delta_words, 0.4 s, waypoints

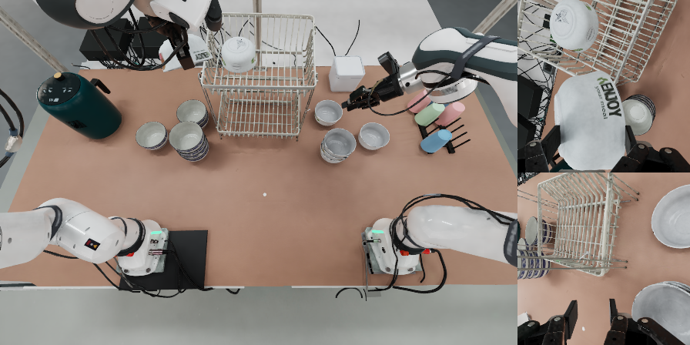R 329 633 509, -65 76 10, 76 63 13, 39. L -193 357 464, -13 91 40, 32 42 -85, 73. Camera 936, -1 93 36, 100 2 0

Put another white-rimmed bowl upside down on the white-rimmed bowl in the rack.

R right 67 down 110 away 121 tipnear 6 cw 2 tipright 19 open 1 L right 68 down 46 away 120 tipaway 20 cw 22 tipleft 4 close 40
